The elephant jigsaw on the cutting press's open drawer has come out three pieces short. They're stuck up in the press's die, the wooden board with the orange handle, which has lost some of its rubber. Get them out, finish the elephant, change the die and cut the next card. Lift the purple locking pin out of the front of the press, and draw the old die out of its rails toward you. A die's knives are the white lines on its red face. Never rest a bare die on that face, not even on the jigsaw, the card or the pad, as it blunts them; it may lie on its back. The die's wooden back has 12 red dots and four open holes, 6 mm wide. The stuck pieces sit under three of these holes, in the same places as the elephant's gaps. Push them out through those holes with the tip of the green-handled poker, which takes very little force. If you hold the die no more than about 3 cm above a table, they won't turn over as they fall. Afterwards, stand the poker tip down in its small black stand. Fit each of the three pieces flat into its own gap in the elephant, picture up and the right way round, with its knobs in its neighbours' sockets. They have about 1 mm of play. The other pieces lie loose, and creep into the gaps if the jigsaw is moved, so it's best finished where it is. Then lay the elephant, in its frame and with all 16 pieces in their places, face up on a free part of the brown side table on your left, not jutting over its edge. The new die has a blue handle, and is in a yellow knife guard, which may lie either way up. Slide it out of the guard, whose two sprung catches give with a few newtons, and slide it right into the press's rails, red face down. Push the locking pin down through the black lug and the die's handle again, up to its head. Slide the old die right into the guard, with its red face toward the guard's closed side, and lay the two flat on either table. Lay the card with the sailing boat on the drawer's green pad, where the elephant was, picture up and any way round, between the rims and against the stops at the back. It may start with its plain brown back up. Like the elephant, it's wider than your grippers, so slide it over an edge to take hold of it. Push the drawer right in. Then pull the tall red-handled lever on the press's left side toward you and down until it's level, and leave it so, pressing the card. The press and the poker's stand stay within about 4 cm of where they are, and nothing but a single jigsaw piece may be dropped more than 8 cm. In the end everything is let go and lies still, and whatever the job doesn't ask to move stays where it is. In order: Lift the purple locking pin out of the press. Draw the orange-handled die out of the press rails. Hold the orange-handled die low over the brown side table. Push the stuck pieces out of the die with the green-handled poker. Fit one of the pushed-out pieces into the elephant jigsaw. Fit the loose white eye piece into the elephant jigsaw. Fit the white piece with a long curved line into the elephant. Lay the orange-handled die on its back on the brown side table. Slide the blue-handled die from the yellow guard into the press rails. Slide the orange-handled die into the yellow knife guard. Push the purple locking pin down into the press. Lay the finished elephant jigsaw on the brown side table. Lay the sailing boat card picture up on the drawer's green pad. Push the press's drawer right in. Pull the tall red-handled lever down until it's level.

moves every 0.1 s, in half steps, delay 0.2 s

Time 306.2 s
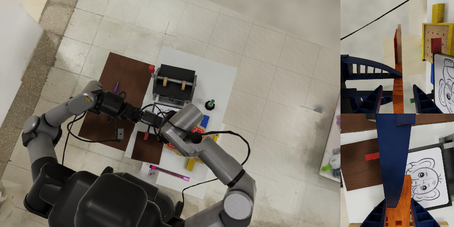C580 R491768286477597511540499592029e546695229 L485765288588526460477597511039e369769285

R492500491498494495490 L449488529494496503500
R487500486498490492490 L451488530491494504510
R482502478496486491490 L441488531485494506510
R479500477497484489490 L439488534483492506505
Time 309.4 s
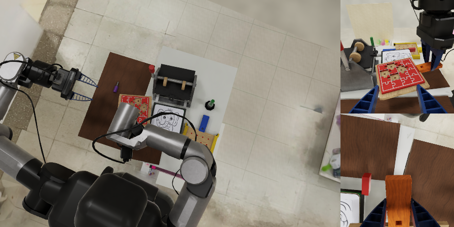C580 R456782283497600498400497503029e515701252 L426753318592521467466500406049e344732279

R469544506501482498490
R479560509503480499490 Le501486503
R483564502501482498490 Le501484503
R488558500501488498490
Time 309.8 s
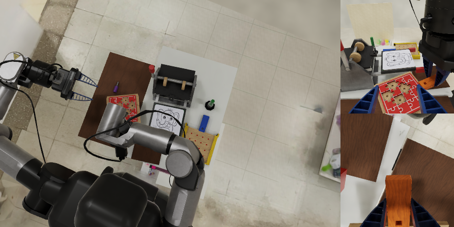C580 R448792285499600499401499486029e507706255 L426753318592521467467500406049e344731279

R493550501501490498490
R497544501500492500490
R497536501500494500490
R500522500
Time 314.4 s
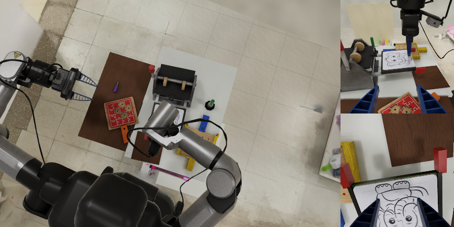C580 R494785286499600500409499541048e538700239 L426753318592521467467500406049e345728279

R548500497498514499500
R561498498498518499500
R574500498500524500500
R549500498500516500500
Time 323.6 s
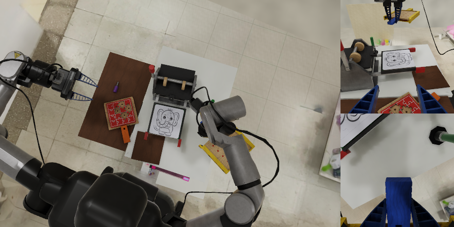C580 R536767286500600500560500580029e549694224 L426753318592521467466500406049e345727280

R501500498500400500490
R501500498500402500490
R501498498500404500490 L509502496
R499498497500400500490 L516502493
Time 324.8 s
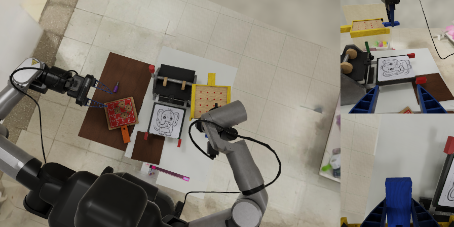C580 R536767285501600500401501488029e552697221 L442755311591521465464500407049e345728280

R500500496502464501490 L552508470500506500500
R498502492503484502490 L552506470
R493506484504478505490e508490474 L552506472498504499500
R489508478506470506490e512490467 L552506472
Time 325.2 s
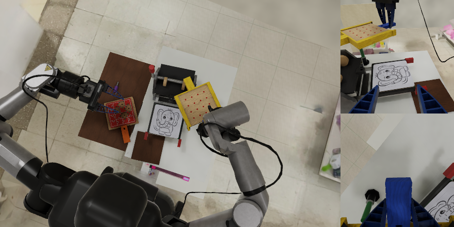C580 R536768284499600501409499458029e553697219 L453757305591521463462500407049e347731283

R492508473507468504490 L552506472500504500500
R489510471506466506490 L552506470501506498500
R487512470505464507490 L549506470
R490510473506468506490 L542506475
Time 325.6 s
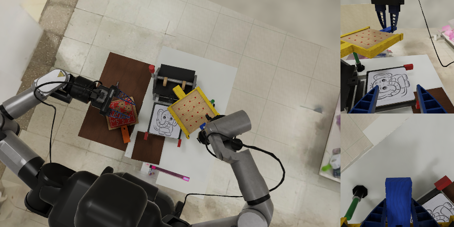C580 R534770279495600504422498437029e556697213 L464758300590521461460500408049e351735286

R492506482504480505490 L528504484e514522508
R491506483504478505490 L518502489500504500500e512520507
R490506481506474506490 L514500492
R492506482504480505490 L512500495
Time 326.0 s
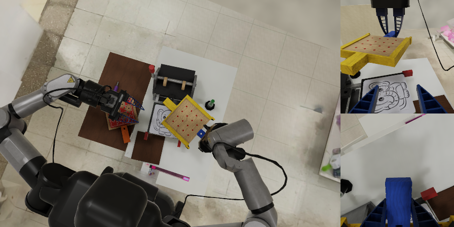C580 R532772275490599506437498422029e559698207 L470759296589521460459500409049e354738288

R493506484502484504490 L506502497
R492504486502482504490 L502500497
R493504487503484502490
R493504489505486503490e500492484
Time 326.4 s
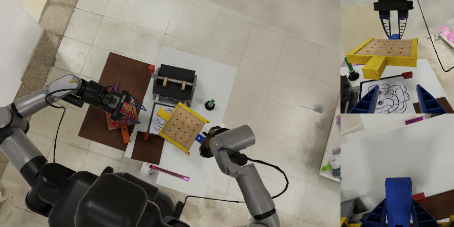C580 R531773272487599506449498414029e560699204 L472759296589521459458500409049e355739288

R493504489502486504490e499492486
R497502489501486503490
R497500494502492501490
hold
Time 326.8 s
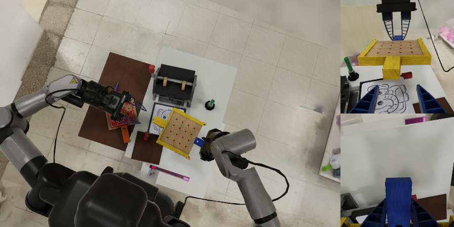C580 R530774270484599507459499409029e560699201 L472759296589521459458500409049e355739288

hold
hold
hold
L510504494
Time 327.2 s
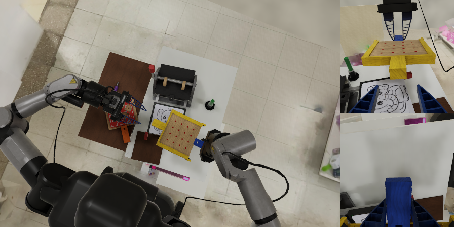C580 R530774269484599507459500409029e560699201 L472759296589521459458500409049e355740289

L522506489
L536508481
L542508478
L528504484498502499500
L523504488
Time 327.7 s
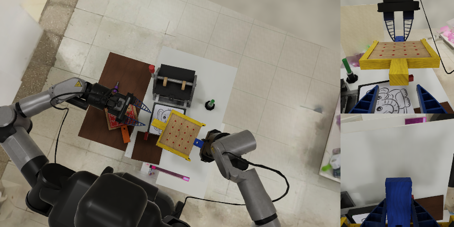C580 R530774269484598507459500409029e560699201 L478761293589521460459500409049e358742290

L525506489
L523504488
L517502491
L514502492
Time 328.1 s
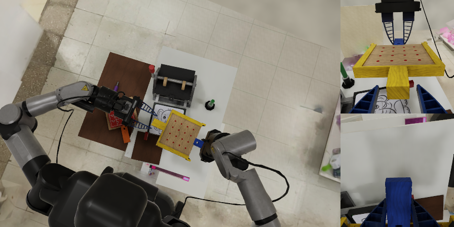C580 R530774269484598507459500409029e560699201 L483762291589520459458499409049e361744292

L513504493
L513504493
L513502493
L511502493
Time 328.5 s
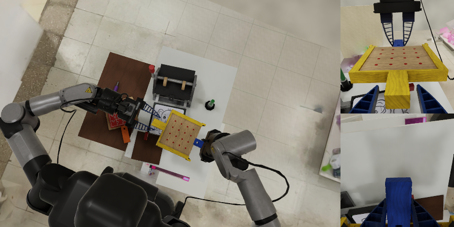C580 R530774269484598507459500409029e560699201 L486762289589520459458499409049e363744293

L511502493
L506502497499500502460
L501500498499500502460
L500500500500500500465
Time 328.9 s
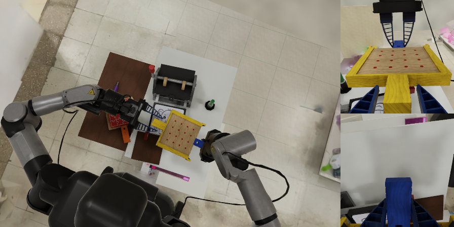C580 R530774269484598507459500409029e560699201 L488763288589520459458499409034e364745294

L500500500502500501472e499508497
L500500500502500501471
L500502500501500498471
hold
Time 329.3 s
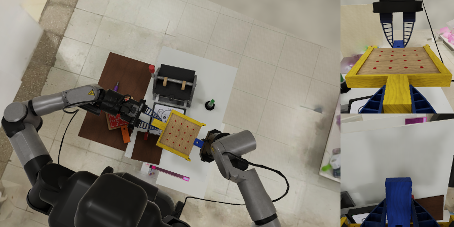C580 R530774269484598507459500409029e560699201 L488763288589521459458499409029e364745294

hold
hold
hold
R505500496500502500490 L495498502
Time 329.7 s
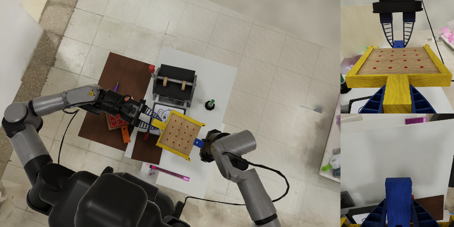C580 R530774269484598507459500409029e561699200 L488763288589520459458500409029e364746293

R509502492499504502490 L488498505
R511504493 L489498507
R516506493 L489498507
R516506493498502499490 L487496507
R514504492 L489496507
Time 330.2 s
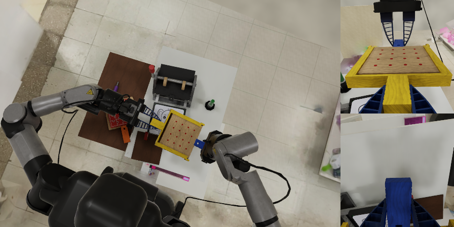C580 R531774268483598507458500409029e561699199 L486762289589520459458499409029e363746293

R516506493 L489496507
R517506491 L486496508
R516506493 L489498507
R516506493 L489496507
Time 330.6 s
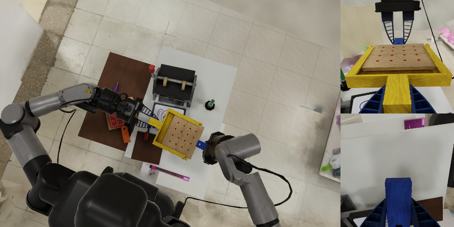C580 R533774267483598507457499410029e561699198 L484762290589520459458500409029e361745292

R516506493 L486496508
R516506493 L489496507
R516506493 L489496507
R517506491 L488496509
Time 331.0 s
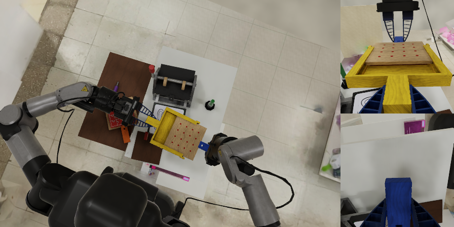C580 R535775266483598507457499410029e562700196 L482761291589520459458499409029e360745291

R516506493 L489496507
R516506493 L489496507
R516506493 L487496507
R516506493 L489496507
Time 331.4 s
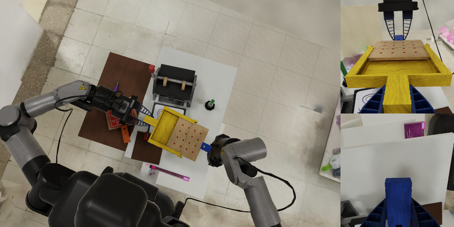C580 R537775265483598507457499410029e562700195 L479761292589520459458499409029e359744290

R516506493 L489496507
R517506491 L488494509
R514506492 L489496507
R514506492 L489496507
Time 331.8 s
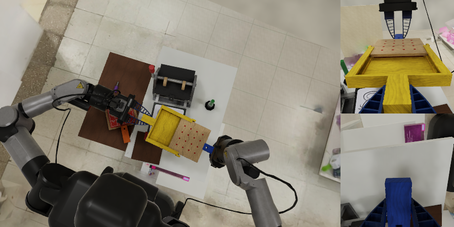C580 R540776264483598507457499410029e562700193 L477761293589520459458499409029e357743290

R517506491 L487494507
R516506493 L489494507
R509504496 L494498506
R506504497 L498498503
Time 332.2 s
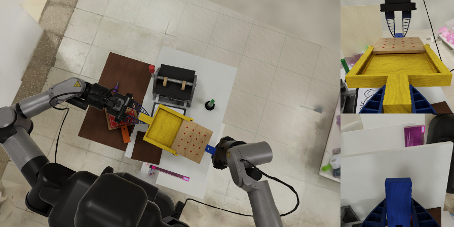C580 R542777263483598507457499410029e562701192 L475760294589520459458499409029e356743289

R504502498
R504502498
R504504498
R504504498
R504502498
R504502498
R504502498
R504504498
R504504498
R504502498
R504502498
R504502498
R504502498
R504502498
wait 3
R505504498 L496500502
R511504497 L491498504
R518504496500498500490 L477494512
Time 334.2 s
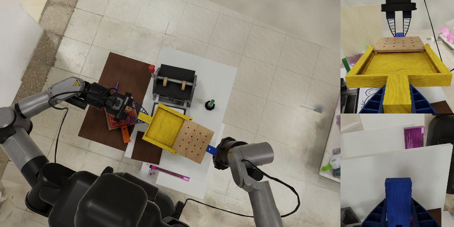C580 R543777262484598507457499410029e562701192 L474760294589520459458499409029e356742289

R523504497 L464492519499498502490
R508502498 L449492526499492502490
R494498499501504498490 L439492530502490501490
R488496500 L447496525501492503490
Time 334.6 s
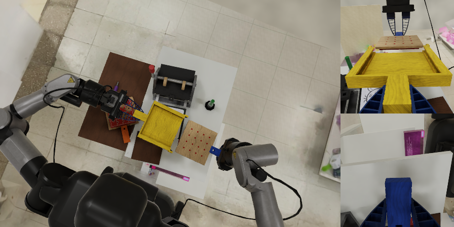C580 R546778261484599506458499409029e562701191 L467757298590520461460499408029e352739286

R469490503501508498490 L448494528499490502490
R451486505499516497490 L439492530499490502490
R440484505498512496490 L436494533500488504490e472476468
R460490505 L460498521501492503490e482490478
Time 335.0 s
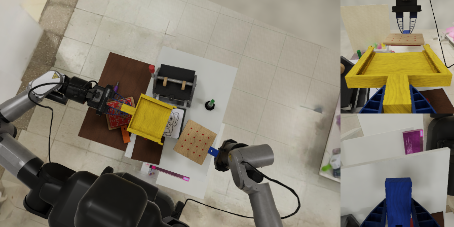C580 R541777260486599506449498414029e562700191 L455755304592521467466499406029e346733281

R459490504499506497490 L459498520499494502490
R448488503497516498490 L444492526499492502490
R436484503498514496490 L436492533501488503490
R457488503499508497490 L459500520501492503490
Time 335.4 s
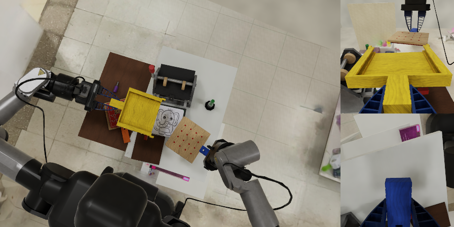C580 R533775261489599504441497419029e561699194 L445753309594522472472500404029e342728276

R471492502501502498490 L459500520499492502490e491486483
R476494502500506500490 L444492526499490502490e490482481
R473492503500504500490 L436494533501488503490
R480492503 L459500520499494502490
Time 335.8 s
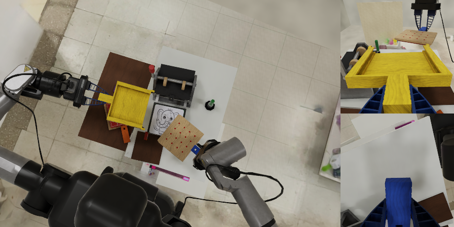C580 R526774261491600504436497423029e560697197 L435750314595523479478500402029e340722272

R487496502500514500490 L459498520499492502490
R492498502497532501490 L446492527501490503490
R495498502499530502490 L443494528499490502490
R495498502496550502490 L455496523499492502490e493518489
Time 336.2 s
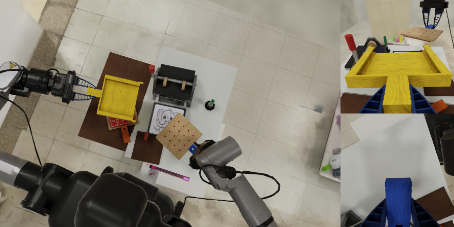C580 R524774261492600503426496433029e560696198 L425749319596524484484500401029e338721269

R496498502494574503490 L461496520499492502490e493518492
R495496504496564502490e503508502 L480496511530504496490
R495496502498550503490e506510501 L494502503557514493490
R478504506497530501490 L500500500579520490490
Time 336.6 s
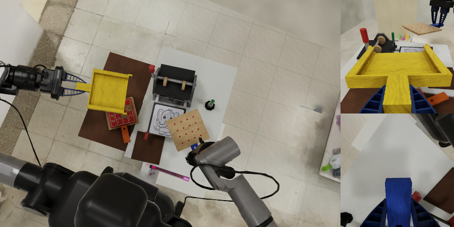C580 R525773261492600504404493472029e559696199 L417748323596525489486509401029e337725267

R467508514498514499490 L500500500596524488490
R446512522497512498490 L501498498590524487490
R437514526496518495490 L501496498578520489490e506558501
R437514526496516495490 L502498501567516492490e506548501
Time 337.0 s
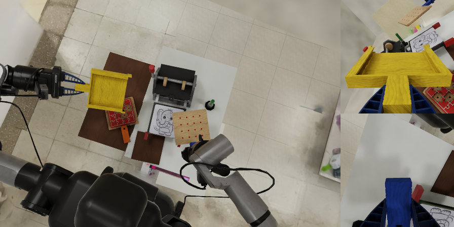C580 R519775263493600502401493492029e558696205 L417748323596525488474568431029e337733267

R439514527498516496490 L503496499565516491490
R436514528498520496490 L501498498565518491490
R433516529495520497490e458508578 L500500500567518492490
R457508519497510498490e474510550 L501498503540510495490
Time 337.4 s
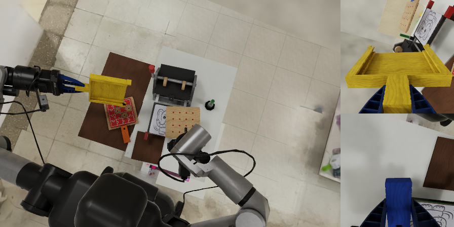C580 R506779268496600500400496508029e552695218 L417748323596525488473594478029e338741267

R456514517498508499490 L502498501532508495490
R452520519497512498490 L502502501540510495490e497496498
R451520518497510498490 L500502500535508495490e495490497
R471510511500506500490 L498506499519504499490
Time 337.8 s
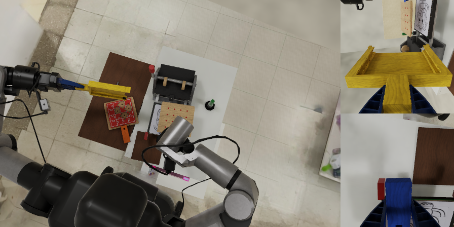C580 R497782272498600497402499518029e546696229 L417747323596524489477597512029e339745268

R479512509 L500504500
R481516510
R478518506498502499490 Le493476496
R483516506 L500504500e491470495
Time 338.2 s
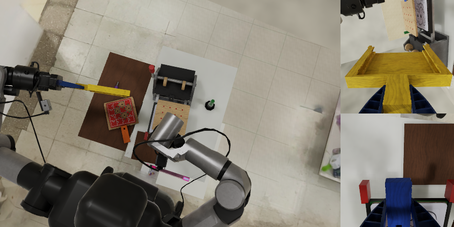C580 R492786274499600497402499520029e542697234 L417747323596524489478595520029e338743268

R488508505 L498510499
R493506505 L498508499
R492508509 L500504500
R491510508 Le497478498
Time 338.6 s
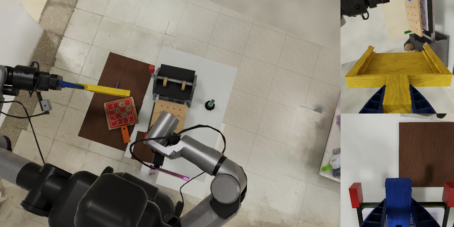C580 R491788275500600496402500521029e539698237 L417747323596524489478595520029e337739267

R492508507 Le495474497
R494504506 L498508499
R497502510 L498508499
R496502507 L500504500
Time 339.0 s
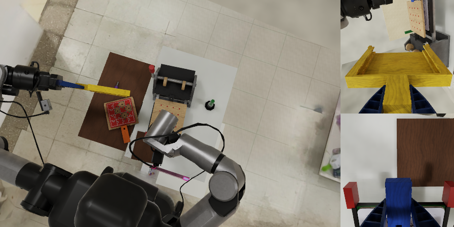C580 R490790277500600496402500522029e539699238 L417747323596524489478595520029e337737267

R496500502
R496498500 L500504500
R496498500 L500504500
R496500500
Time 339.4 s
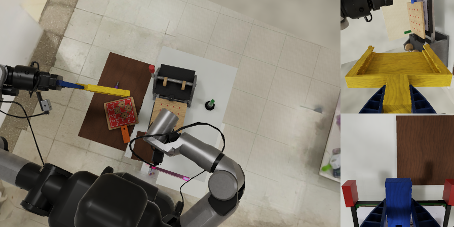C580 R490790278500600496402500522029e538699239 L417747323596524489478595520029e337737267

R496500500
R496498500
R495498502
R495498502
R496498500
R494498499
R494498499
R496498500
R496498500
R494498499
R494498499
R496498500
R496498500
R494498499
R494498499
R496498500
R496498500
R494498499
R494500499
R496498500
R494498506503498502490
R491498511
R491498511
R493498512
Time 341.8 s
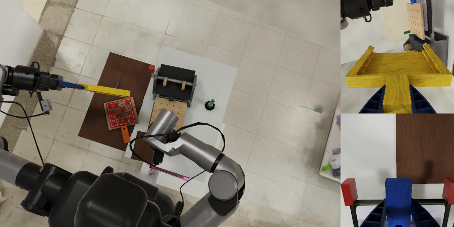C580 R490790279499600497402500521029e538699239 L417748323596525489478595520029e337737267

R497498514
R498498512
R496498511
R496498511
